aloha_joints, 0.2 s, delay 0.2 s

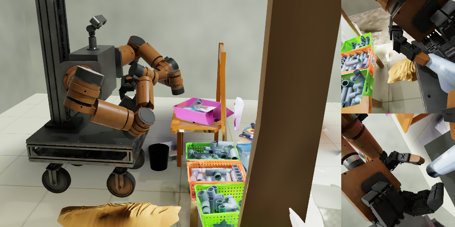R joints 158 -98 44 91 97 -112 22, 149 -54 302, 0 99 -17, 95 5 31, 26, tips -93 -78 145, -101 -121 150, -64 -118 139, -37 -90 42, -19 -109 35. L joints -151 -101 -54 44 -110 -117 -44, 131 17 354, 10 -50 -86, -82 -53 21, 59, tips -94 72 150, -110 134 156, -83 148 152, -36 90 43, -18 109 35. Camera 568 -1835 973, -10 93 -34, 99 11 0
[-2.641, -1.758, -0.944, 0.761, -1.912, -2.045, -0.772, 0.39, -0.094, 0.072, 0.150, -0.110, 0.134, 0.156, -0.083, 0.148, 0.152, -0.036, 0.090, 0.043, -0.018, 0.109, 0.035, 2.755, -1.719, 0.760, 1.581, 1.697, -1.960, 0.392, 0.18, -0.093, -0.078, 0.145, -0.101, -0.121, 0.150, -0.064, -0.118, 0.139, -0.037, -0.090, 0.042, -0.019, -0.109, 0.035]

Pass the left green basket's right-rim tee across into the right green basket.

[-2.652, -1.741, -0.908, 0.781, -1.962, -2.025, -0.789, 0.39, -0.094, 0.072, 0.150, -0.110, 0.135, 0.156, -0.082, 0.148, 0.152, -0.037, 0.090, 0.043, -0.018, 0.109, 0.035, 2.750, -1.714, 0.760, 1.587, 1.696, -1.961, 0.391, 0.16, -0.093, -0.077, 0.146, -0.100, -0.121, 0.151, -0.064, -0.118, 0.139, -0.037, -0.091, 0.042, -0.019, -0.109, 0.035]
